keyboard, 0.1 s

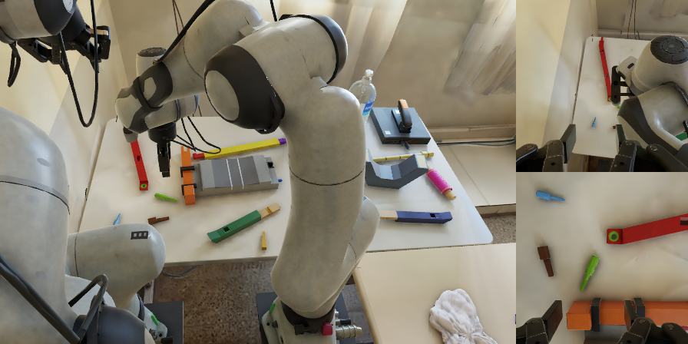R -213 799 731, -2 100 -7, -17 7 98, 70. L -299 391 597, -9 90 42, 98 0 21, 48. Camera 922, 5 74 67, 100 -7 0

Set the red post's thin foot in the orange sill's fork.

R> a5 r1 w6 q4 x1
